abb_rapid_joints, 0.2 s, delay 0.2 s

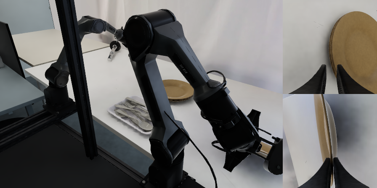R joints -87 72 -20 59 60 -33, 166 -434 126, 73 -3 -68, -68 3 -73, 3. L joints -7 128 -92 -57 53 48, 488 144 77, 26 -66 -71, -42 -74 53, 14. Camera -320 -487 510, 65 58 -49, 67 -74 0
T_ROB_R: MoveAbsJ [-87.3,71.6,-19.6,58.7,59.7,-32.8], vmax, fine, tool0;
T_ROB_R: g_MoveTo 3.5;
T_ROB_L: MoveAbsJ [-7.2,128.3,-91.9,-56.9,53.2,47.8], vmax, fine, tool0;
T_ROB_L: g_MoveTo 14.5;

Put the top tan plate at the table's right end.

T_ROB_R: MoveAbsJ [-96.1,82.8,-12.8,63.1,56.5,-54.7], vmax, fine, tool0;
T_ROB_R: g_MoveTo 0.0;
